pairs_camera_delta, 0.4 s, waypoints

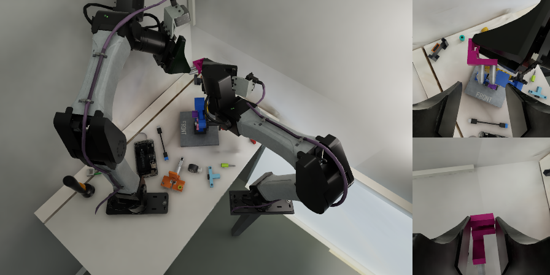R 5 -223 771, 4 -75 66, -1 66 75, 32. L -67 -220 718, 78 0 62, 42 74 -52, 58. Camera 837, 1 -47 -88

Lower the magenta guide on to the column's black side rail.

R: grip=-15 | L: position x=+2 y=+6 z=+0 rotation rx=-1.4 ry=+1.3 rz=+1.4 grip=+1
